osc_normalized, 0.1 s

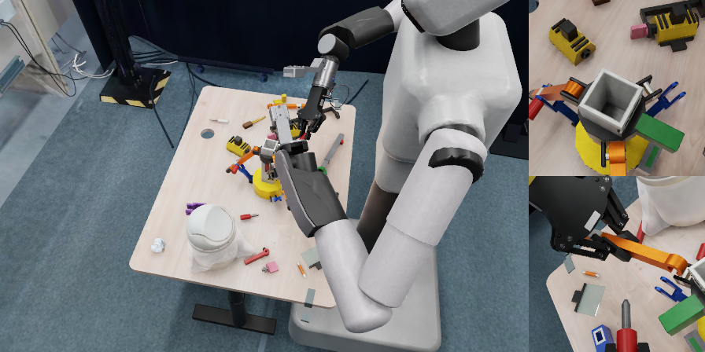R 254 -108 244, 14 81 -58, 75 -47 -47, 14. L 302 13 201, 20 -45 -87, -91 -41 0, 13. Camera 214 696 1121, 11 -59 -80, -98 -19 0

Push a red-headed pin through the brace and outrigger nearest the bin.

[0.001, 0.007, 0.011, 0.008, 0.036, -0.042, 1.00, 0.005, 0.005, 0.000, 0.004, -0.005, -0.001, 1.00]
